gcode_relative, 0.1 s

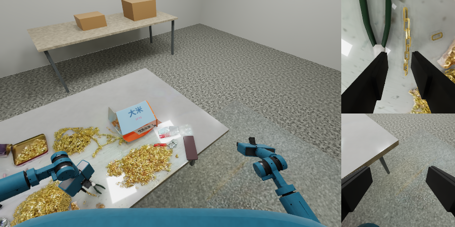R 582 -421 146, 73 -2 -68, -5 -100 -3, 72. L 386 436 41, 0 0 -100, -91 41 0, 30. Base. Camera 60 1 914, 71 0 -71, 0 -100 1

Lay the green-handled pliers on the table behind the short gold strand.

T2 G91 G1 X9.4 Y-1.7 Z-1.5 A0.1 B0.0 C-0.6 S31.7
M100 (base) 0.1 0.0 -0.1
